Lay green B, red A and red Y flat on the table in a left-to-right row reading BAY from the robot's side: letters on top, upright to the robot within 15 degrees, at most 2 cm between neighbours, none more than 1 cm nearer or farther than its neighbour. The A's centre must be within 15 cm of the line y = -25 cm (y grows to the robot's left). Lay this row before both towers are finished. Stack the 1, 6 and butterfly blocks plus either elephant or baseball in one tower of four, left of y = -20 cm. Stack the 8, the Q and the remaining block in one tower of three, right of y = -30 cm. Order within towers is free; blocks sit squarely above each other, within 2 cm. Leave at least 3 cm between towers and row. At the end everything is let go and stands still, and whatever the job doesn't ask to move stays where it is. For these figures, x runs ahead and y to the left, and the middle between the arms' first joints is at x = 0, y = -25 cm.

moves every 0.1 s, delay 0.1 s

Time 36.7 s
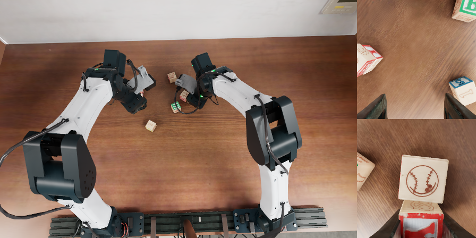C569 R514693343469594516549501587029 L466676334528594518563496422054

R501500501500501500471
R501500501500501500471
R501492501
R502483502502501501490
R505469501504499501490
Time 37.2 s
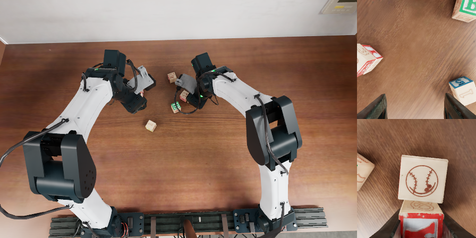C569 R514693343469594516550501587029 L466676334528594518563496422054

R507455501505498502490
R517436501507490502490
R523420505511482504490
R537432497512472504490
R547454484510465504490
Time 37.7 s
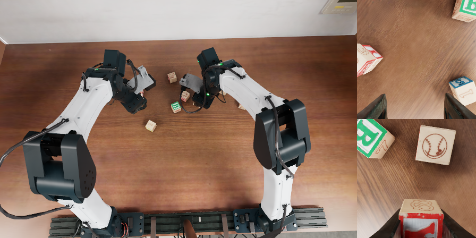C569 R521683339470595509543505590029 L466676334528594518563497422054

R550480472506462502490
R548498466504462502490
R531512476504469503490
R517519485505475503490
R506514493505484503490
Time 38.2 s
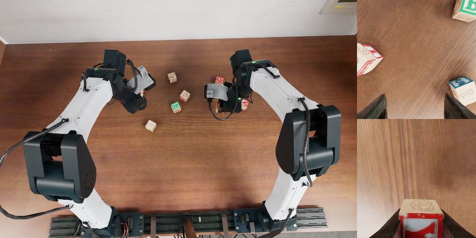C569 R541685329467594497506506600029 L466676334528594518563497422054

R500511497504490503490
R500506498502494502490
R500503497501496502490
R500500497501497502490
R500498498
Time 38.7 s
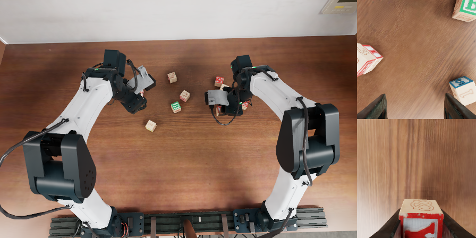C569 R541688328467594496498503600029 L466676334528594518563497422054

R501498499
R501498499
R500497499
R500497499
R500496501
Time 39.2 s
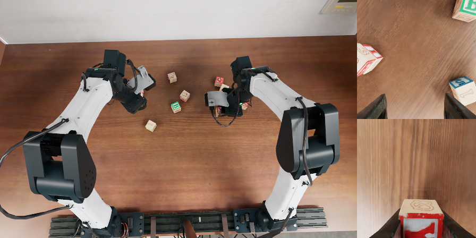C569 R540688327465594496496503600029 L466676334528594518563497422054

R501496501
R501496501
R501496501
R500496501
R500496502
R500496502
R499501503
R498506505
R498511505
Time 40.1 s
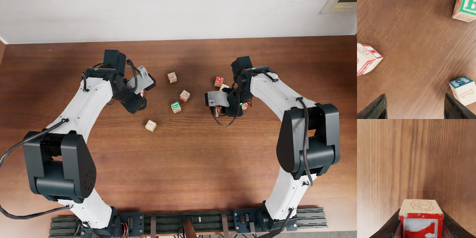C569 R540688328465594497496502600029 L466676334528594518563497422054

R498516503
R498517501
R498519498496500500490
R499519496495500500490
R499518495495500499490
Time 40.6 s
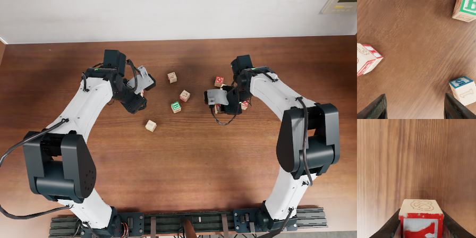C569 R540689331464593501496498600029 L466676334528594518563497422054

R499517495495500499490
R499516495495500499490
R500516495495500499490
R500516495495500499490
R500513496496500499526
R500507498498500500526
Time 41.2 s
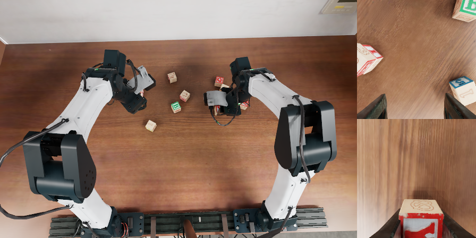C569 R540692330465593497496501600033 L466676334528594518563497422054

R500502499499500500521
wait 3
R499489505503501501500 L503500499
R498477510506501501500 L506499499
R498461513509502502500 L516498499500502500500
R498444517513503504500 L523496500501503500500
R503430525510510508500 L538489503503507499500
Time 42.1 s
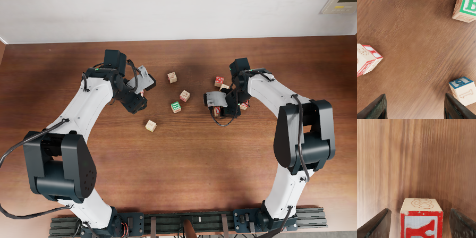C569 R540690330464593499496500600054 L468676334528594518562497421054

R506424531506516512500 L548482508505509499500
R516439544505524516500 L556483509505512499500
R522455552505529519500 L561490505503514499500
R524475553504529520500 L554505504501512500500
R523492553503527519500 L546514508500510500500
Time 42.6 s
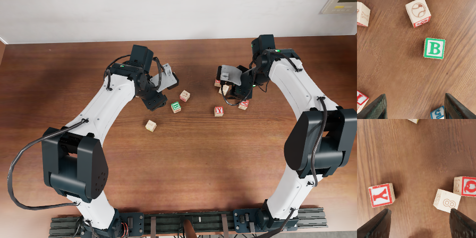C569 R546671344452586515521494598054 L487673335531593518549500413054

R513520529498520515500 L528524508499506500500
R504537507495514512500 L516529507499504500500
R499535494493508508500 L507526499497502501500
R497528491493505505500 L504524491496502501500
R497512497497503503500 L503517490496502501500
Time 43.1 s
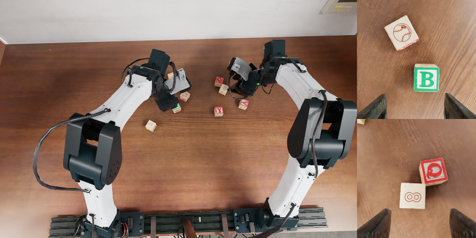C569 R552682353445579526543500590054 L494684337532594514544498410054

R498502499 L504512492497502501500
L505507494
L505506494
L505506494
L505506494
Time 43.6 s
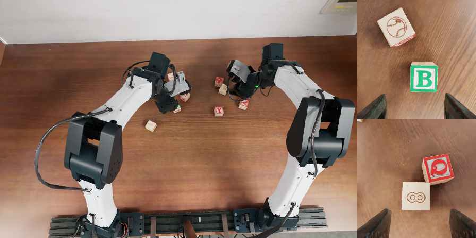C569 R552683353444578527544501590054 L494685336531594513544497410054

L504506495
R500498501 L503504497
R500498501 L501502499
R500498501
R500498501
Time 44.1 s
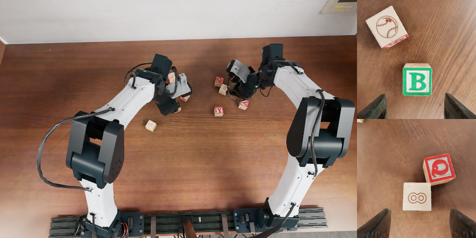C569 R551683353444578526545502589054 L495687335531594511543496410054

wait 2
R497504502500500499500 L503506501
R494511502500500498500 L506512501500501500500
R493517503499500497500 L507517501
R490524500497500496500 L507520500
R490527499496500496500 L505517500499500501500
R492524499496500496500 L504514501
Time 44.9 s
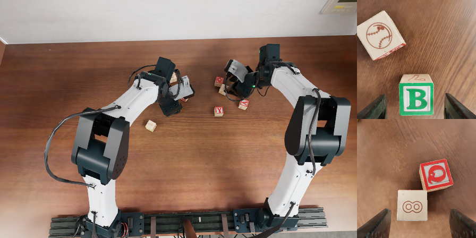C569 R550686355444578528545500589054 L498692336531594511541497409054

R496519498496500496500 L502509501
R497516499497500496500 L501507502
R498511500499500496500 L500503502
R498508501499500496500 L499502501
R499507500499500497500
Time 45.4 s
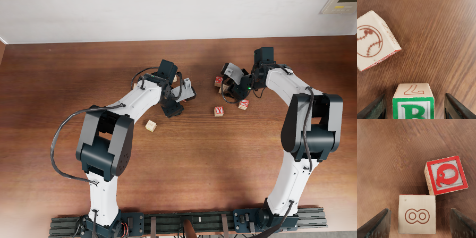C569 R548690355445579526545502589054 L499695336531595510540496408054

R499507500499500497500
R499506500
R499507500499500497500
R499505500499500498460 L499501500499499501460
R499503501500500498460 L500500500499499501460
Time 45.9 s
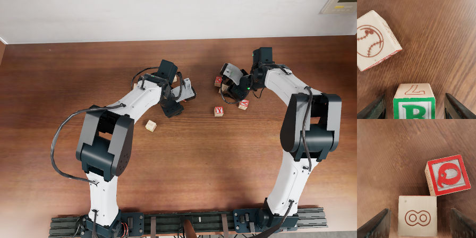C569 R548691355446580525545502589043 L499695336531595510540497408044

R500500501500500499468 L500500500500499501467
R500500501501500499472 L500500501500499500472
R500500501501500499472 L500500500500499500472
R501500501500500499472 L500500500500500500472
R501494501501500499490 L502487505503500499490
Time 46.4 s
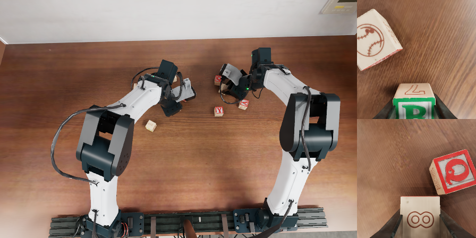C569 R548692355447581525545502589029 L499695336531595510541496409029

R502487502503500500490 L503474510506500498490
R503480501503500500490 L505459511507497497490
R504473500504500500490 L506443512509494496490
R506452507509499499490 L514431512510482495490
R507432514514497500490 L521423513509471494490
R506422516512493500490 L529436507506459494490
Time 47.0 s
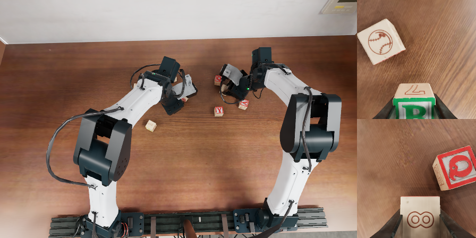C569 R548688354448582524545502589029 L502685336528595515552498415029

R506423514508489501490 L532453503503450495490
R499432516507486501490 L531471498501444495490
R492444522507484502490 L530479499501441495490
R486477523505485503490 L528489500502442495490
R483503523504487504490 L526499502502444496490
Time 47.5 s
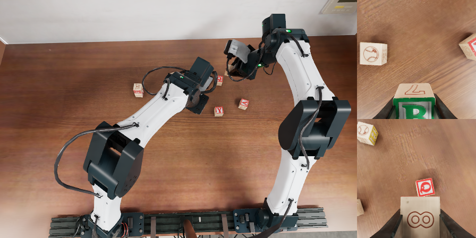C569 R548664360447582521534498594029 L516677332518594527588497452029

R485521508500490504490 L513517501501454498490
R488526496498493504490 L501528502502463499490
R493519492498496504490 L492526503502476500490
R495515492498497505490 L488524501501486501490
R496505495499497505490 L490515500500493502490
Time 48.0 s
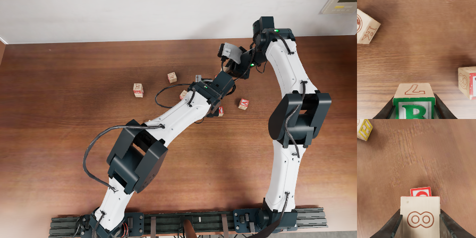C569 R545674363446583514526501596029 L522686329504595531600497497029

R496499496500497505490 L493507501500496502490
R496497497500498505490 L495501503
R496497497500498504490 L496499503
R496497497500498504490 L496499503
R496497497500498504490 L496499503
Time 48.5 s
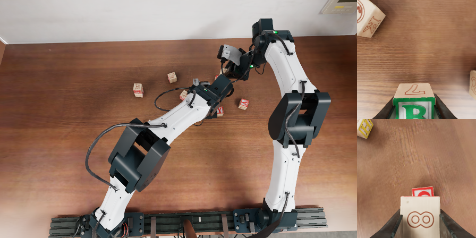C569 R545675363446583514526501597029 L521689328501595531600498501029

R496498497500498504490 L497499502
R498499497500499503490 L497499502
R500499498 L498499501
R501498500 L498499501
R502496501
